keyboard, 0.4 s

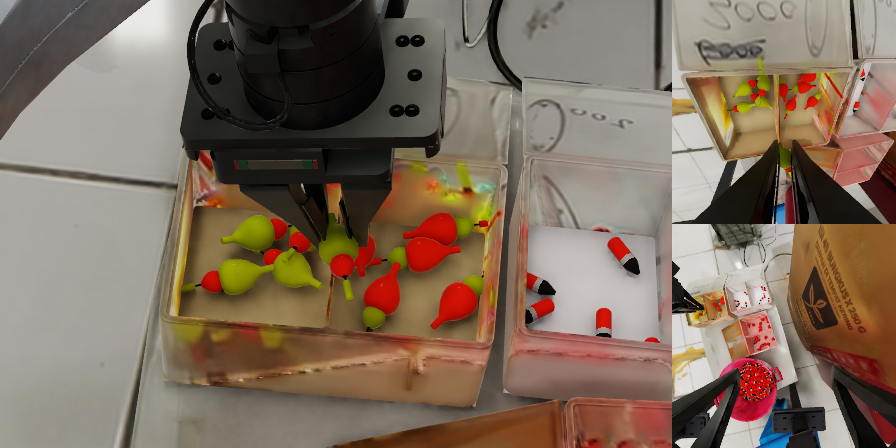R 253 397 213, 15 89 43, 95 -1 -31, 98. L 37 609 444, 17 98 -6, 98 -18 -8, 15. Camera 703, 5 81 58, 100 -6 0

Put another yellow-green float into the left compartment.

L> a20 f37 w3 i1 q1 j6 x4
